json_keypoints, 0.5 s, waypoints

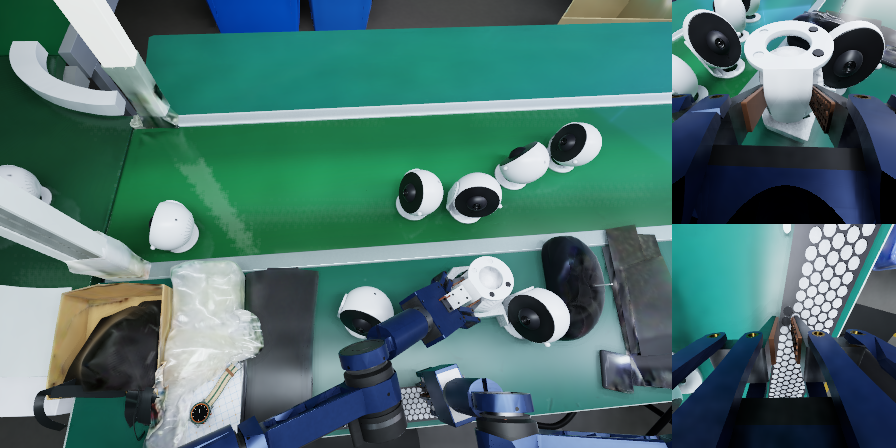R 327 -187 17, -1 2 -100, -97 -26 0, 13. L 500 -268 119, 35 -70 -63, -89 -46 1, 44. Camera 367 1 780, 40 -2 -92, -3 -100 1
{"right": {"points": [327.5, -190.2, 137.1, 342.7, -183.1, 17.1, 310.7, -191.6, 17.1]}, "left": {"points": [458.1, -184.2, 194.2, 471.9, -282.5, 119.6, 528.6, -253.3, 118.8]}}

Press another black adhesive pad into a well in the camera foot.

{"right": {"points": [327.3, -188.9, 137.6, 338.6, -182.7, 17.6, 314.0, -189.2, 17.7]}, "left": {"points": [458.2, -184.1, 194.1, 474.3, -281.1, 119.4, 526.2, -254.4, 118.7]}}
